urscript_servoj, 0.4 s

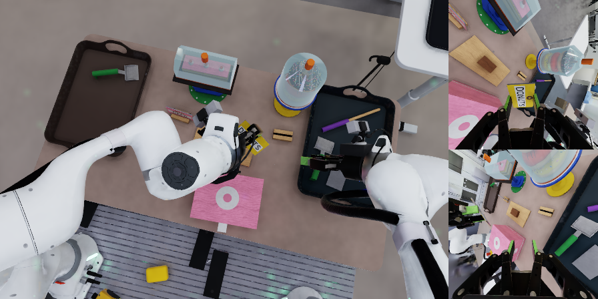R joints 25 -22 -25 -144 44 123 -43, 446 -274 181, 9 70 -71, 38 -69 -62, 47. L joints -70 0 20 -121 18 155 -109, 454 -92 234, 47 -35 -81, 59 -56 58, 54. Camera 232 -73 1048, 21 5 -98, 22 -98 0
servoj([0.4421, -0.3891, -0.4287, -2.5101, 0.7674, 2.1548, -0.7536]) # right
rq_move(118) # right
servoj([-1.2212, -0.0051, 0.3560, -2.1145, 0.3118, 2.7071, -1.8977]) # left
rq_move(98) # left

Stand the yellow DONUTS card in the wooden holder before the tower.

servoj([0.5478, -0.3057, -0.5463, -2.4461, 1.0067, 1.9938, -1.0668]) # right
rq_move(142) # right
servoj([-1.2194, -0.0382, 0.3602, -2.1476, 0.4027, 2.7386, -1.9283]) # left
rq_move(214) # left
